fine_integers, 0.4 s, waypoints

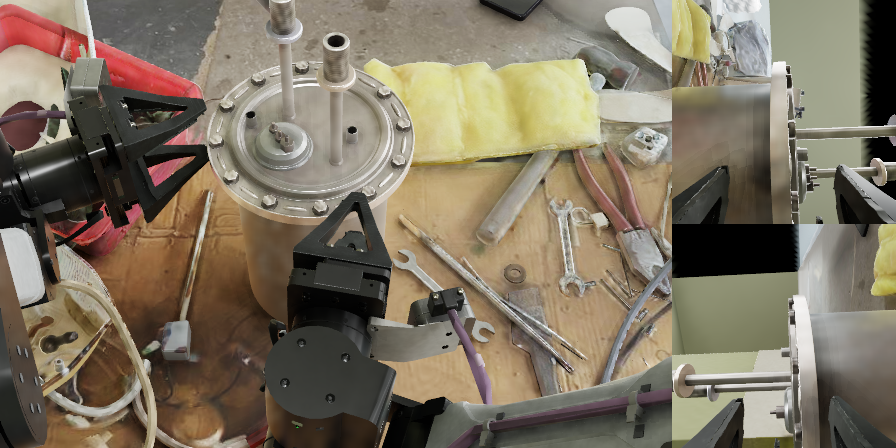R 251 -11 246, 97 -23 1, 1 3 -100, 43. L 364 117 233, 38 -93 0, -4 -2 100, 53. Camera -133 22 784, 58 -3 -81, -5 -100 0
25116,-1115,24609,-10616,13811,-13583,4343,36429,11655,23341,15585,2754,3355,5319

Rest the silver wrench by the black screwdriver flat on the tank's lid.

23423,-5329,20465,-14776,11896,-16101,4350,36014,15494,26545,15152,4832,4443,8960
